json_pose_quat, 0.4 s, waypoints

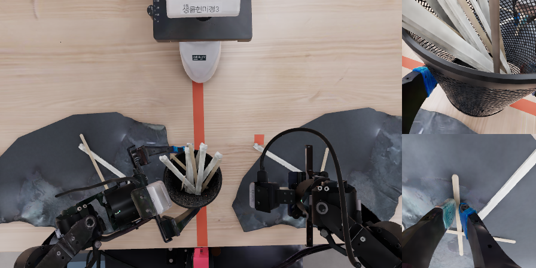R 194 -181 15, -3 2 -100, 100 -5 -3, 4. L 236 8 83, 32 -87 -36, -94 -35 0, 85. Camera 299 -10 706, 1 0 -100, -4 -100 0
{"right": {"position": [0.194, -0.181, 0.015], "rotation": [0.018, -0.723, -0.691, 0.007], "gripper": 0.004}, "left": {"position": [0.236, 0.008, 0.083], "rotation": [0.323, 0.678, -0.471, 0.463], "gripper": 0.085}}

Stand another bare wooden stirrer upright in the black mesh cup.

{"right": {"position": [0.199, -0.183, 0.028], "rotation": [0.017, -0.734, -0.679, -0.019], "gripper": 0.000}, "left": {"gripper": 0.044}}
